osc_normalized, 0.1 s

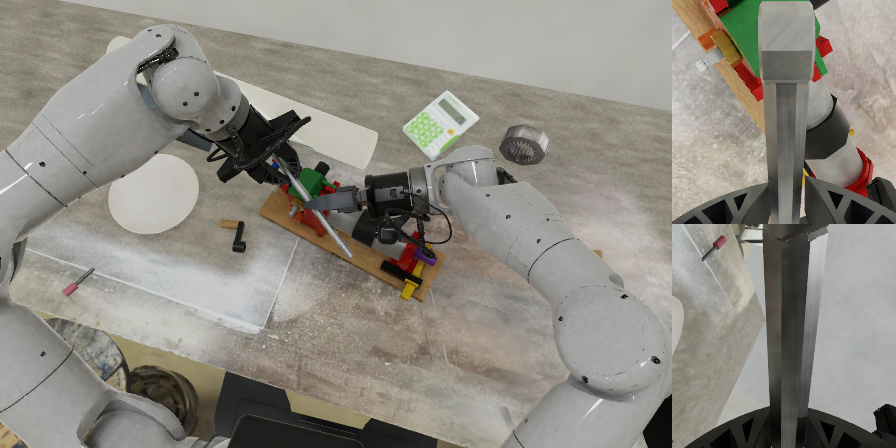R 422 80 273, -28 94 -19, -42 5 90, 12. L 450 129 291, 7 -43 -90, 67 -65 36, 23. Camera 105 -29 965, 38 9 -92, 23 -97 0

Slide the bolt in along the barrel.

[0.000, 0.000, 0.000, 0.000, 0.000, 0.000, 1.00, -0.001, 0.001, 0.002, -0.004, 0.003, -0.002, 1.00]
